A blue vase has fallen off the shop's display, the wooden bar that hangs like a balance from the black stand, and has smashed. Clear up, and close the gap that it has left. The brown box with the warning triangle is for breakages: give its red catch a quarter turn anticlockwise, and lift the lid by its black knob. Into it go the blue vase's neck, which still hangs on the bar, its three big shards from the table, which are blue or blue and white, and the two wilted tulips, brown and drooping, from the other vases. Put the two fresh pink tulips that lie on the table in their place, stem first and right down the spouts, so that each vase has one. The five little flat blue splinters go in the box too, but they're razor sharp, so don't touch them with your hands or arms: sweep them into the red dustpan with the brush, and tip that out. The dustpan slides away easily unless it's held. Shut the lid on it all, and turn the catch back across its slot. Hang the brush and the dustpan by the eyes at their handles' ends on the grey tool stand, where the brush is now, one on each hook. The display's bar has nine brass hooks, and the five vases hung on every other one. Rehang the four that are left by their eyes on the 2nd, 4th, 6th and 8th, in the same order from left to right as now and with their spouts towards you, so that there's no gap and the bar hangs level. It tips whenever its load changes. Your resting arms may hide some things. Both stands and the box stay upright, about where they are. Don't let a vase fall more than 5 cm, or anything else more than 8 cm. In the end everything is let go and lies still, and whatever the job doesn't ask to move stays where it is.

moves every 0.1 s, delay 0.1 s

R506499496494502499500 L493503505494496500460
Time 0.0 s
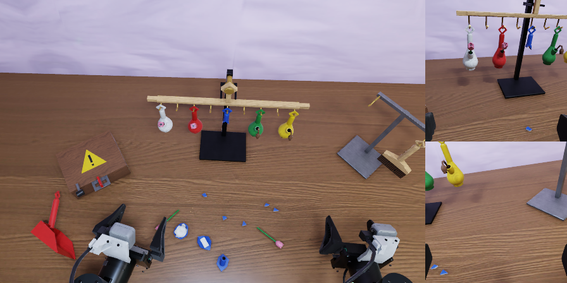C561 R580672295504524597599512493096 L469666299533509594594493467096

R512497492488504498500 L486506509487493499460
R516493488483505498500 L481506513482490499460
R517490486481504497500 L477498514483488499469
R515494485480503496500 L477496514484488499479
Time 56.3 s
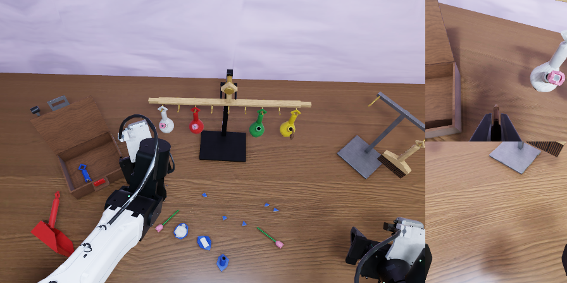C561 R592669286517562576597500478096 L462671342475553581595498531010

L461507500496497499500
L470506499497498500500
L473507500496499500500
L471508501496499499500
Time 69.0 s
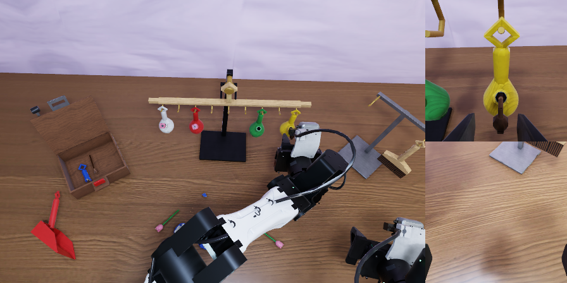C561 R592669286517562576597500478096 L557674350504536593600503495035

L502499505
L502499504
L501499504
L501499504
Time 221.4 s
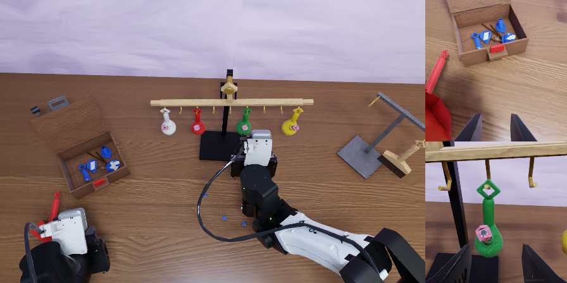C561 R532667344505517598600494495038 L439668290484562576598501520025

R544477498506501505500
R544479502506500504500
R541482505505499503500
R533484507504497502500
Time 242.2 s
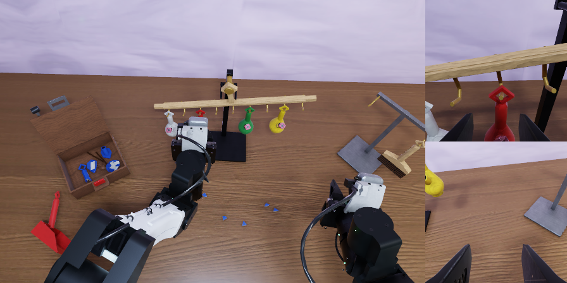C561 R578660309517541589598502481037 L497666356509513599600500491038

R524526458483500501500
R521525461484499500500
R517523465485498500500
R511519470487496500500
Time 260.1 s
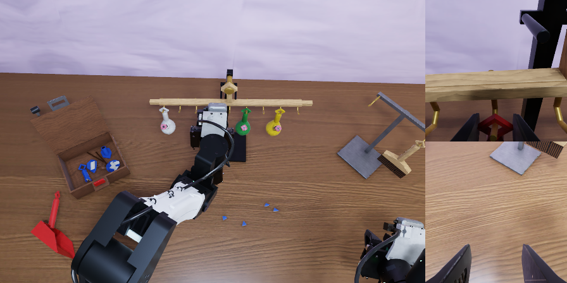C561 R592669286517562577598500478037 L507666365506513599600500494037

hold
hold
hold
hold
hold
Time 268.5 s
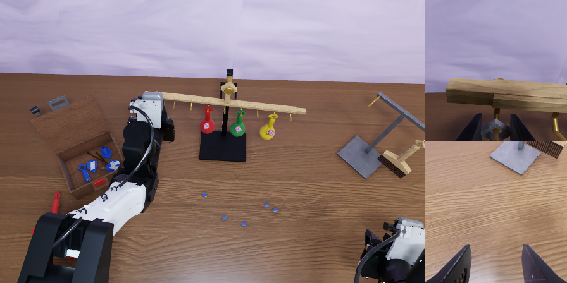C561 R592669286517562577598500478038 L472660368507517598600500493024

L490472498504500500500
L493474496504500500500
L497475494504500500500
L499477495504500500500
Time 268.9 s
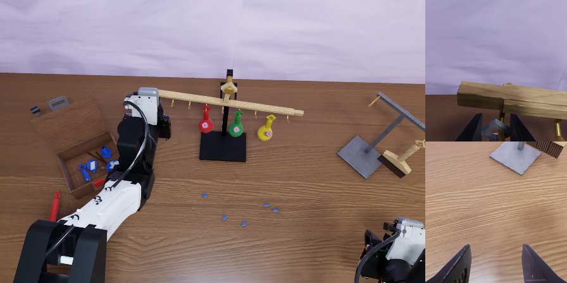C561 R592669286517562577598500478038 L470658367507518598600500493024

L499478496505500500500
L499478497506500500500
L499478498506500500500
L499478498506500500500
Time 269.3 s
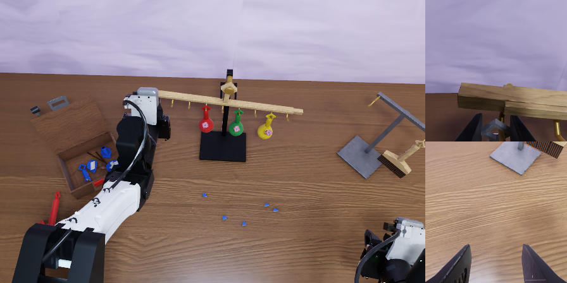C561 R592669286517562577598500478038 L470657367507518598600500493024

L499478498506500500500
L499480498505500500500
L499485499504500500500
L500491500
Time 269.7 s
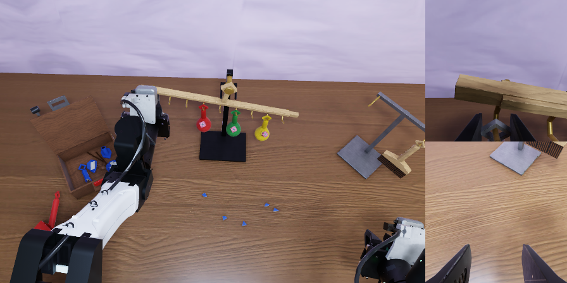C561 R592669286517562577598500478038 L470653366507515599600499493024

L501496501
L501497501
L501497501
L501497501
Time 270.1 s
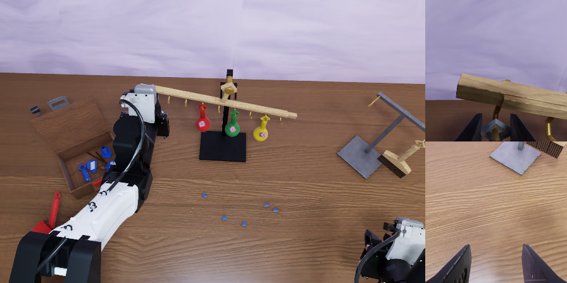C561 R592669286517562577598500478038 L470653366507514599600499493024

L501498501
hold
hold
hold
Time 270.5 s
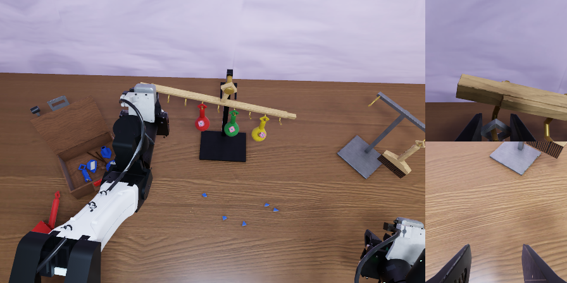C561 R592669286517562577598500478038 L470652366507513599600500493024

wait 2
L498502498
L496503497
L498502494
L500501491
L501501490
L501502488499501500500
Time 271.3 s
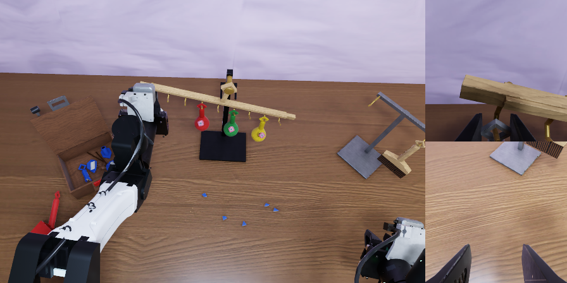C561 R592669286517562577598500478038 L469650366507512599600500493024

L501505488
L501507488
L502506488499501500500
L502505487
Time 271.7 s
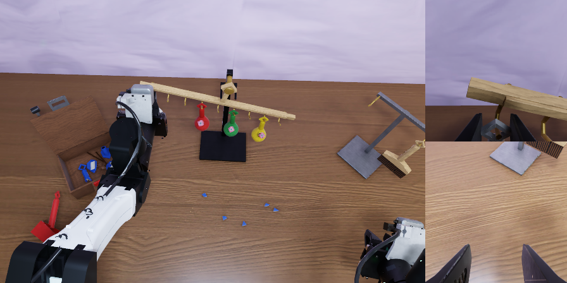C561 R592669286517562577598500478038 L469649364507511599600499493024

L501505488
L501505491
L501507493
L501509494
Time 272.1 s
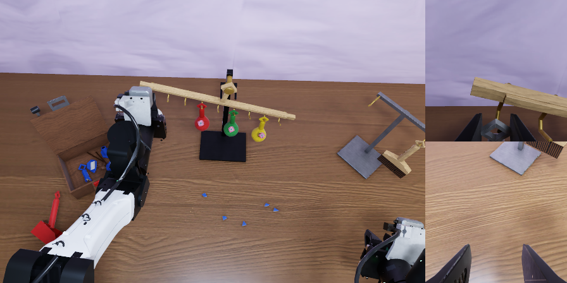C561 R592669286517562577598500478038 L469647362507510599600499493024

L502510494
L502510494
L502508495
L502504497
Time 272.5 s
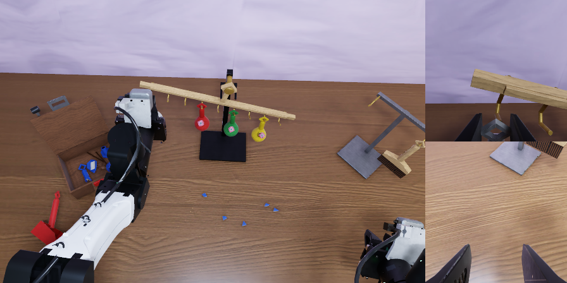C561 R592669286517562577598500478038 L469649361507511599600500493024

L501501499
hold
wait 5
L502496494
L504492489498500500500
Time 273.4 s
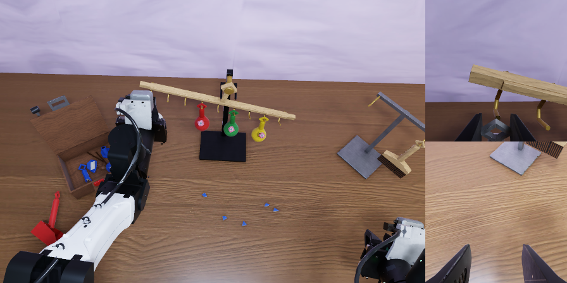C561 R592669286517562577598500478038 L469649361507511599600500493024

L512491485
L518493485
L523504489497499500500
L522512493496498500500
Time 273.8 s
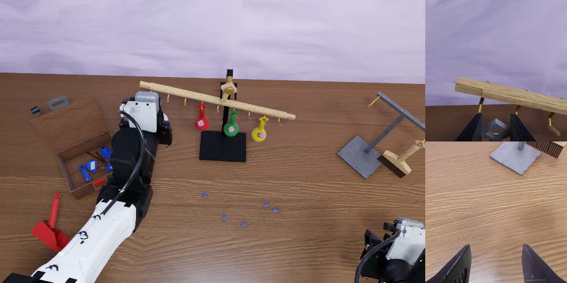C561 R592669286517562577598500478038 L476644356510510599600500490024

L516514497496497500500
L508514502497497500500
L502515508497496500500
L498516512497497499500
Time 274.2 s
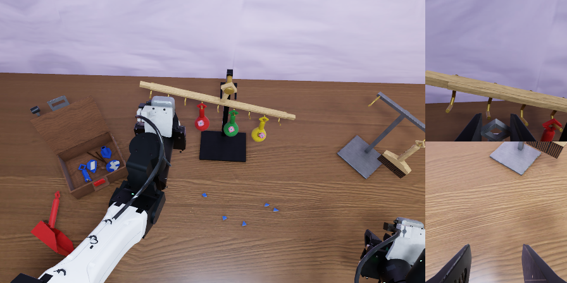C561 R592669286517562577598500478038 L481645354509511599600501491024

L497515514498497499500
L497509514
L497502512
L498499513
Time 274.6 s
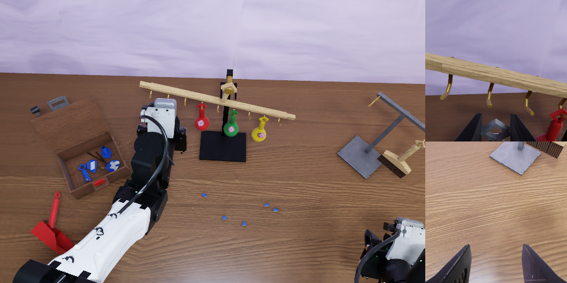C561 R592669286517562577598500478038 L481651356508515599600502491024

L498498515
L497500516
L497500514
L497499511
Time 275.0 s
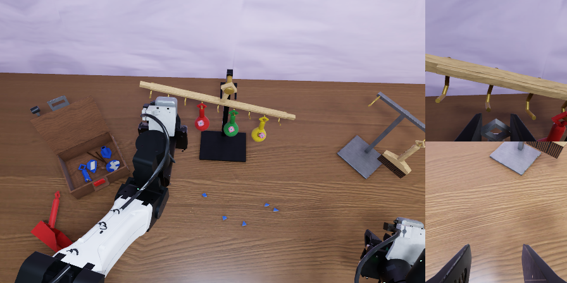C561 R592669286517562577598500478038 L481652358508515599600501492024

L497497510
L497496510
L498497509
L498498507
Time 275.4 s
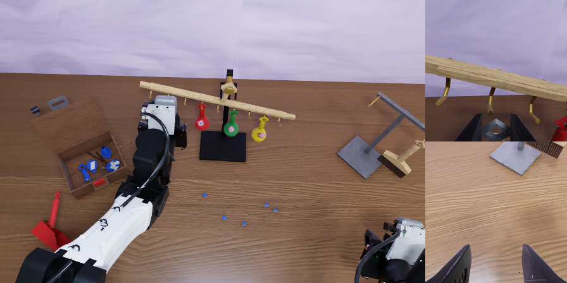C561 R592669286517562577598500478038 L480651359507514599600501493024

L499499504
L499500502
hold
hold
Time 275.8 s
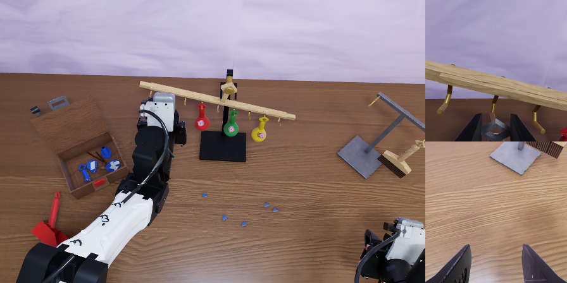C561 R592669286517562577598500478038 L480651360507513599600500493024

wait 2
L501501501
L501501503
L500501504
L500502505
L499502505499500500500
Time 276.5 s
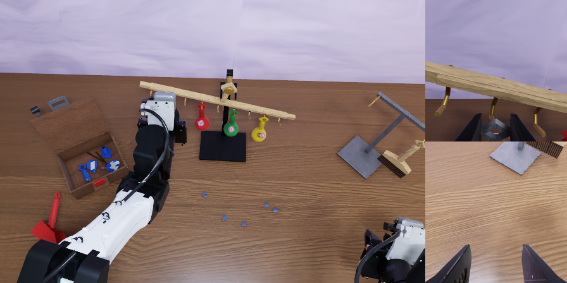C561 R592669286517562577598500478038 L480651361507513599600500493024

L500502505
L500502505
L500504504498500501500
L500506504
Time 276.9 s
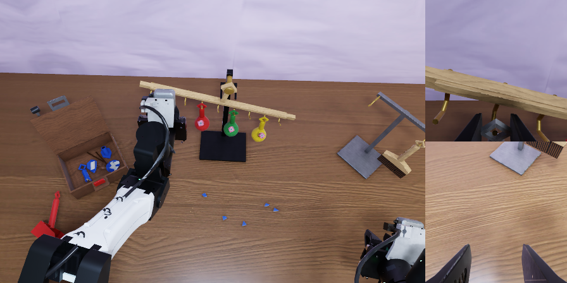C561 R592669286517562577598500478038 L480651363506513599600500494024

L500506505
L500505503
L500505502
L500503500
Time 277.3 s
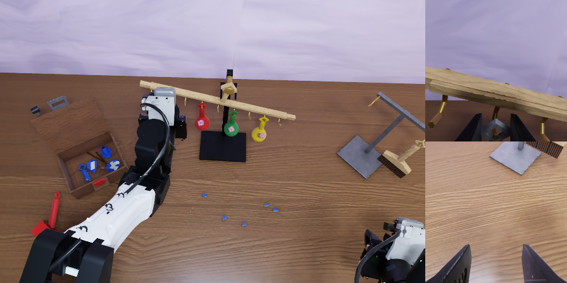C561 R592669286517562577598500478038 L480652364506514599600500494024

L500503500
L500503500
L500503499
L500503499
L500503499
L500502499
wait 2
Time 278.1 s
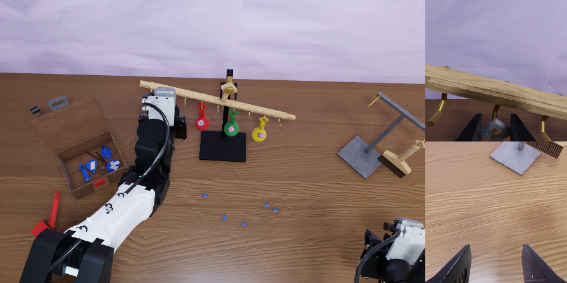C561 R592669286517562577598500478038 L480653364506515599600500494024

hold
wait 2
L499501502
L499502504500499500500
L499504506
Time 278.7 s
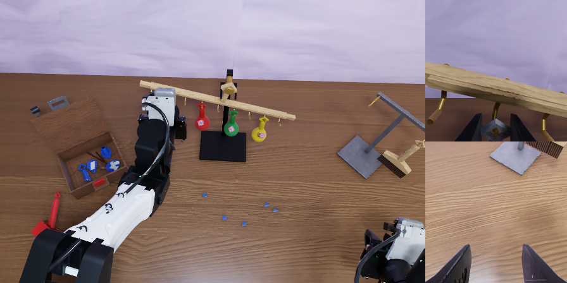C561 R592669286517562577598500478038 L480653364506515599600500494024

L499505508
L500506507
L500506506
L502507505502501500500
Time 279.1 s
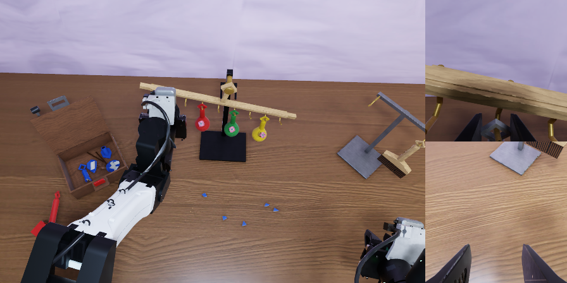C561 R592669286517562577598500478038 L480656366506516598600500494024

L503508504503501499500
L505510502503502499500
L507511500503502500500
L508513498
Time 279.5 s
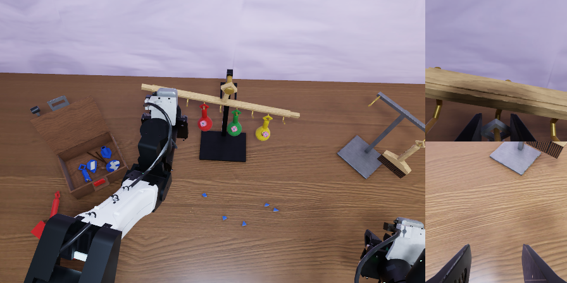C561 R592669286517562577598500478038 L481657368507514599600500493024

L509516497
L507515496
L506517496
L506517496
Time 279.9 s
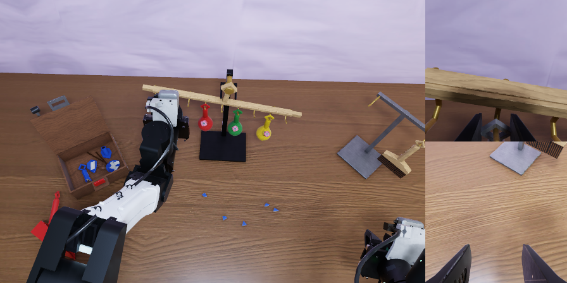C561 R592669286517562577598500478038 L481659368508512599600499492024

L506517496
L508518495
L508518495
L507517495
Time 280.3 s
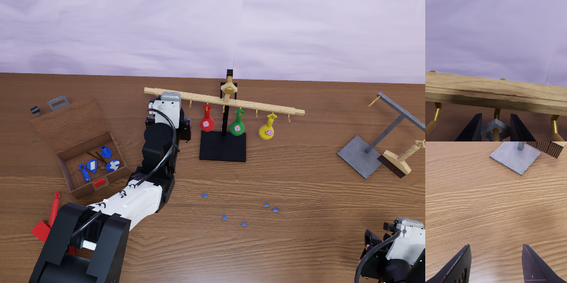C561 R592669286517562577598500478038 L483661368508512599600499492024

L506515495
L505512495
L504510495
L504511495
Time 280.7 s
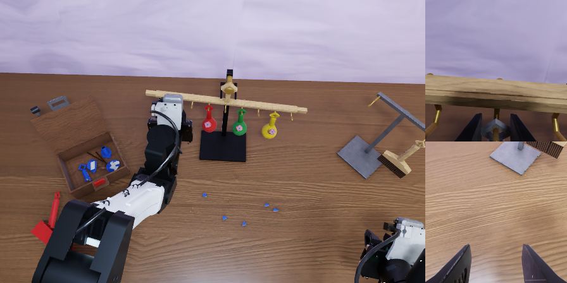C561 R592669286517562577598500478038 L483662368508512599600500492024

L504511495
L504511495
L503510496
L502507498
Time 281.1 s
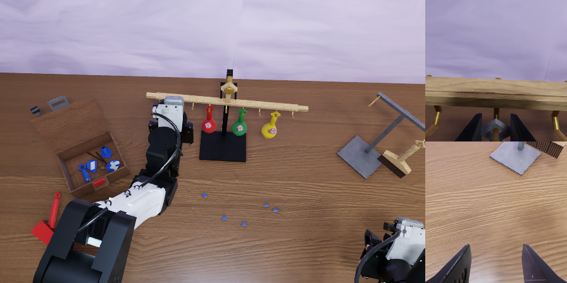C561 R592669286517562577598500478038 L484664367509513599600500491024

L500503499
hold
hold
hold
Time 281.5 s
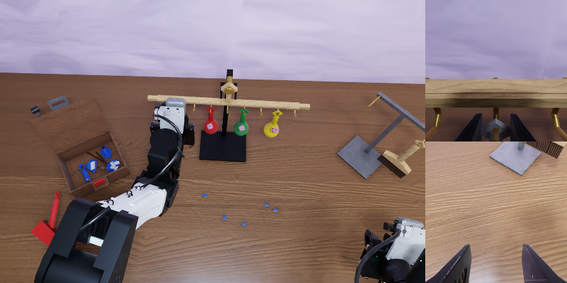C561 R592669286517562577598500478038 L485664367509513599600500491024

hold
hold
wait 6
R506501511501505499500 L499501500499499500514
R512501523503510498500 L499501500499499500514
